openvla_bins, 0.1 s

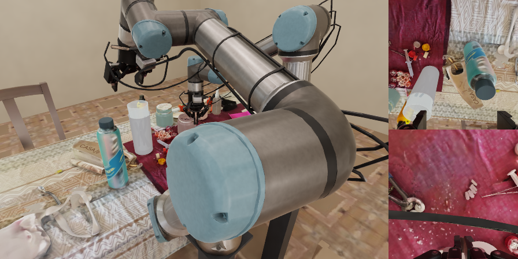R 8 -40 1204, 1 87 50, -100 4 -6, 8. L -215 -141 763, -30 58 76, -74 36 -57, 87. Camera 688, 0 -86 -50

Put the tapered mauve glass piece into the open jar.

122 118 132 128 124 125 0 128 128 128 128 128 128 255
